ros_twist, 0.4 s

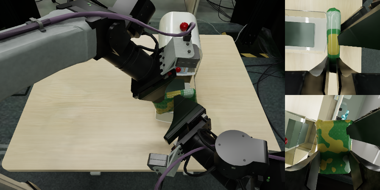R 224 -1 162, 79 58 -21, 3 31 95, 53. L 244 41 175, -3 -71 -70, -100 2 3, 12. Camera -39 93 563, 60 -1 -80, 0 -100 1

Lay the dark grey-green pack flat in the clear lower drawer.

right_twist: {linear: {x: 0.000, y: 0.000, z: 0.000}, angular: {x: 0.00, y: 0.00, z: 0.00}}
right_gripper: {position: 0.080}
left_twist: {linear: {x: 0.000, y: 0.000, z: -0.001}, angular: {x: 0.00, y: 0.00, z: 0.00}}
left_gripper: {position: 0.000}
